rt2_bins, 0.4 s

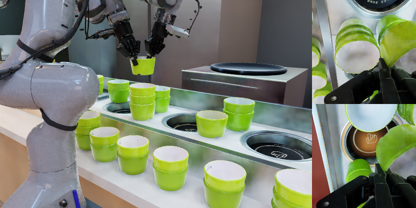R 607 -164 228, -16 33 -93, -99 -3 15, 6. L 505 -173 223, 16 -33 -93, 99 4 16, 6. Camera -308 -920 345, 76 60 -27, 62 -79 0

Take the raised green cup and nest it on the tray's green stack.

0 129 128 130 128 129 128 140 128 128 127 128 128 130 255
